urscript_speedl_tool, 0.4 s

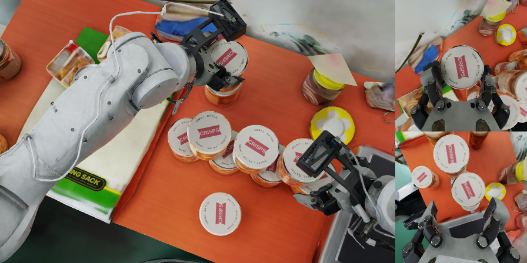R 215 746 132, -43 80 41, 67 -1 74, 109. L 53 760 361, 57 72 40, 58 -1 -82, 88. Camera 936, 0 96 27, 100 0 0

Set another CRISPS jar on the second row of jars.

speedl(in_tool([-0.075, -0.161, -0.038, 0.00, 0.35, 0.01]), a=5) # right
rq_move(23) # right
speedl(in_tool([0.088, 0.052, -0.133, 0.00, 0.00, 0.00]), a=5) # left
rq_move(156) # left
